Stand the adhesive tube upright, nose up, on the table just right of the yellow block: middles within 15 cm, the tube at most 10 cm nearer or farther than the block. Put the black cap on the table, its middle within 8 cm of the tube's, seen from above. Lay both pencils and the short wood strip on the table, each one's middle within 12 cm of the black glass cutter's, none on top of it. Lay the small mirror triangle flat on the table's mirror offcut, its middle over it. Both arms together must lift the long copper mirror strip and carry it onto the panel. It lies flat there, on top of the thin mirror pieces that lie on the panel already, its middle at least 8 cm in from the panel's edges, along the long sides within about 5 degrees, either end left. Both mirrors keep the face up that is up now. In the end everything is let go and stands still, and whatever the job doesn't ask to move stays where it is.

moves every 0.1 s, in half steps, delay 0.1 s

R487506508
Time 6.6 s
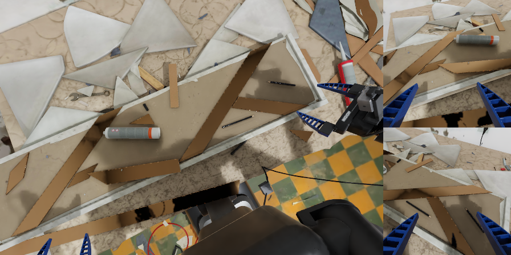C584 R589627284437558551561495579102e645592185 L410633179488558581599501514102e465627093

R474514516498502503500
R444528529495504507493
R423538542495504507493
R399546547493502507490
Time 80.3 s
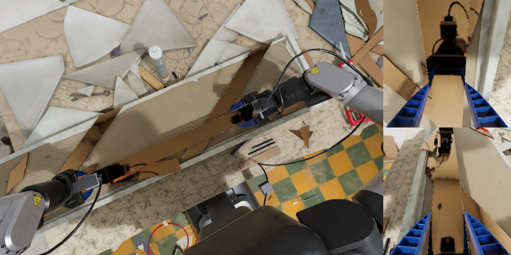C584 R543668277427559466458501591060e627594253 L401668214500600500541500409059e420564161

R498504588 L499506579
R497506575 L500508568
R496516563 L499518555
R498522557 L498526549
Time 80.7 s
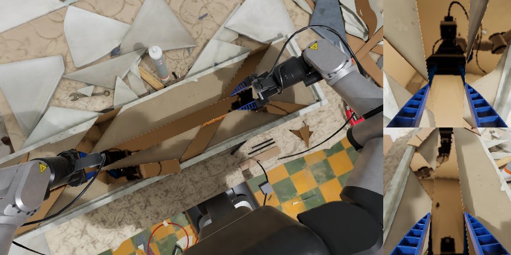C584 R544669293427559466458501591060e616603260 L401669230500600500541500409059e423569176

R498538535 L499540526
R495548518 L498550511
R495544507 L497546498
R497532505 L498534496
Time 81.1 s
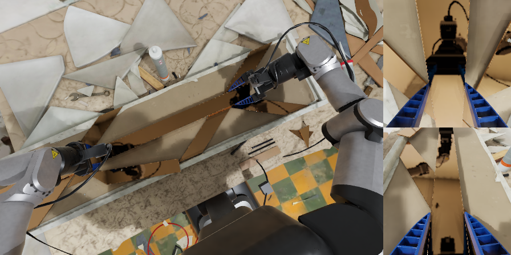C584 R544677299427559466458500591060e606609264 L401677235500600500541500409059e425575183

R498514503 L498516496
R498504503 L498506496
R497498505e491496506
R497498505
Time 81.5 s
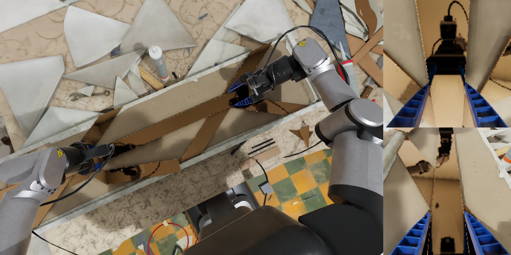C584 R544680299427559466458500591060e603611264 L401680235500600500541500409059e425577184

R498498503
R498498503
hold
hold
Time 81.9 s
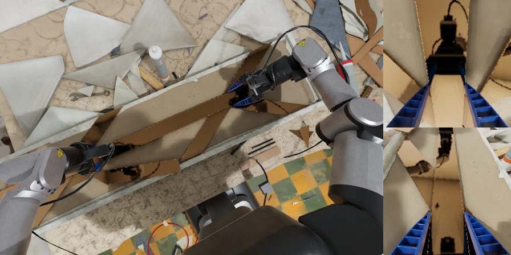C584 R544680299427559466458500591060e603611264 L401680235500600500541500409059e425577184

hold
R499502502 L500502500
R499504502 L500504500
R499506502 L501508498
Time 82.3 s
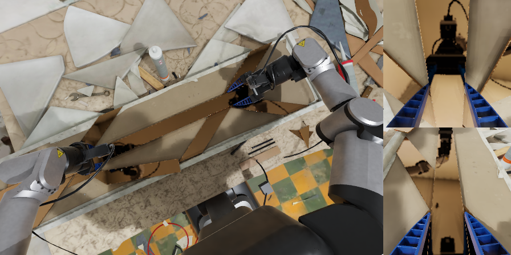C584 R543680299427559466458500591060e603611264 L401680235500600500541500409059e425577184

R500508500 L500508500
R500508500 L500508500
R500500500 L500500500
hold
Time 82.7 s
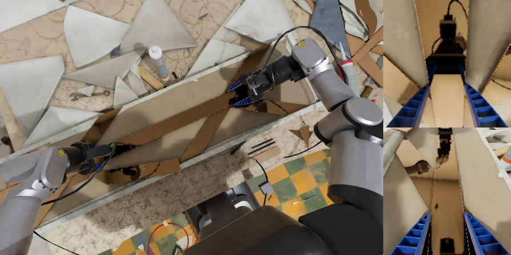C584 R543681300426559467458500591060e602611265 L401681235499600499541500409060e425578184

hold
hold
hold
R500502500500500500518 L500500500500500500517
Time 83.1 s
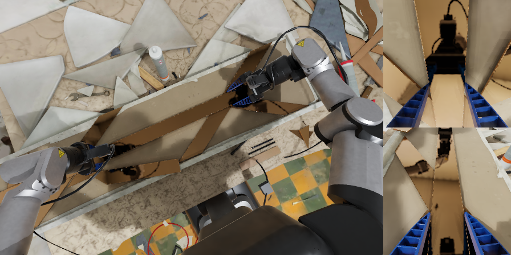C584 R543681300427559467458500591060e602611265 L401681235500600499541500409060e425578184

R500502500500500500518 L500500500500500500517
R501502498500500500515 L499500502500500500515
R499500494 L501502503
R499500494
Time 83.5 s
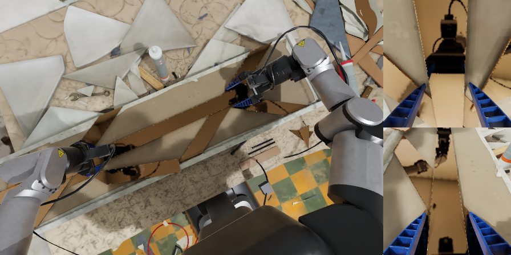C584 R543681300426559467459500591076e602611265 L401681235499600499540499408075e425578184

hold
hold
R500486500 L502486501
R500472500 L502472501
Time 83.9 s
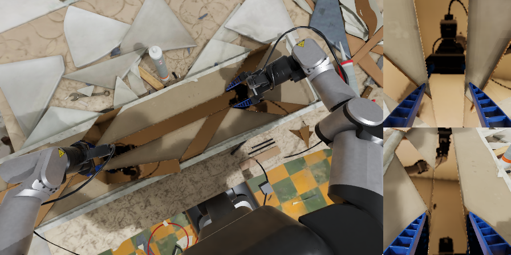C584 R543681300427559467459500591076e603610264 L401681235500600499540499409075e425577184

R503442495 L503440495
R507422490 L505420489
R518414474502498501515 L511412476502500501515
R527418458500498500515 L523416460500500500515
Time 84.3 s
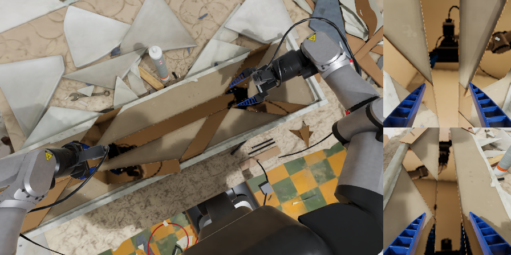C584 R544668298426559467459500591079e611603263 L402669233500600499541500409078e425570179

R531436456499498497517 L524432458500502500517
R527452460501498498510 L521444466500502500510
R518470471500500500508 L515464474500500500509
R514480480 L509476484
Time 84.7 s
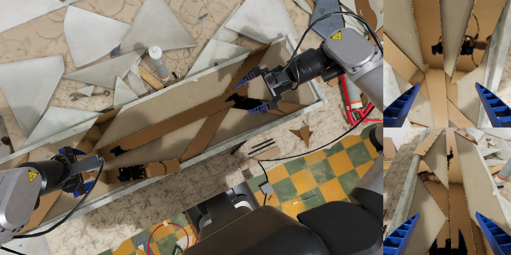C584 R549655291426559467459500591099e623592257 L407656226500600499541499409098e424561169

R507492490e505478496 L504490491
R502498497e500486500 L501496496
L501500496
L499500497
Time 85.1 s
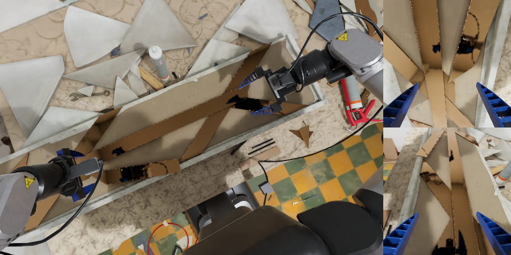C584 R550654289426559467459500591102e625588256 L407654225500600500541500409101e424559167

hold
hold
hold
hold
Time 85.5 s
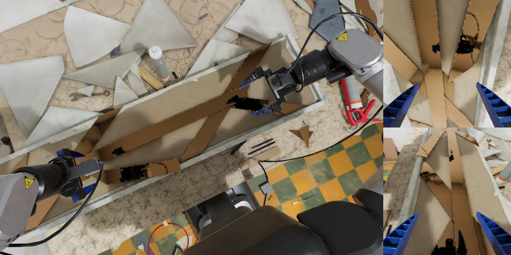C584 R550654289426559467459500591102e625588256 L408654225500600500541500409101e424559167

hold
hold
hold
hold
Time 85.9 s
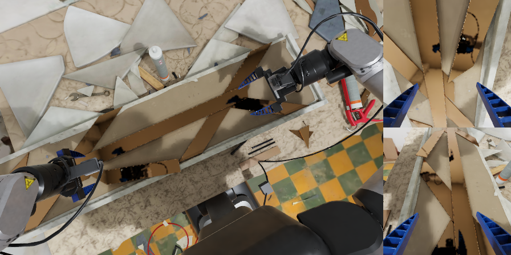C584 R550654289426559467459500591102e625588256 L407654225500600500541500409101e424559167

hold
hold
hold
hold
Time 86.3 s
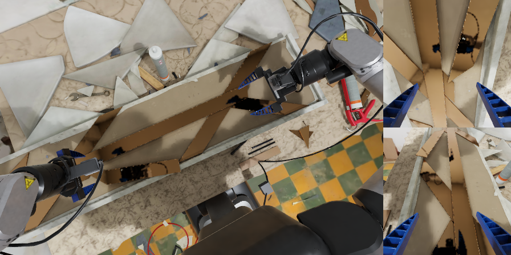C584 R550654289426559467459500591102e625588256 L407654225500600500541500409101e424559167

done
